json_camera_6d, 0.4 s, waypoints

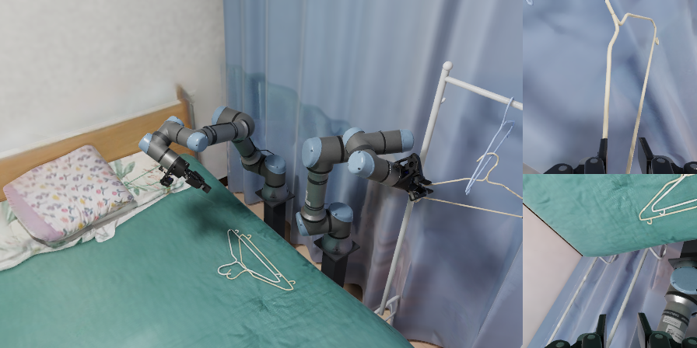R -221 61 1836, 79 61 8, 5 -20 98, 30. L 556 43 1505, 85 25 47, 0 89 -46, 30. Camera 1598, 0 -81 -58
{"right": {"position": [-0.221, 0.061, 1.836], "rotation": [-0.617, 0.764, 0.187, 0.051, -0.198, 0.979], "gripper": 0.030}, "left": {"position": [0.556, 0.043, 1.505], "rotation": [0.529, -0.392, -0.752, -0.001, 0.886, -0.463], "gripper": 0.030}}

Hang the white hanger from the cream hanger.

{"right": {"position": [-0.221, 0.061, 1.836], "rotation": [-0.617, 0.764, 0.188, 0.051, -0.199, 0.979], "gripper": 0.030}, "left": {"position": [0.417, 0.103, 1.552], "rotation": [0.498, -0.172, -0.850, -0.376, 0.840, -0.391], "gripper": 0.030}}
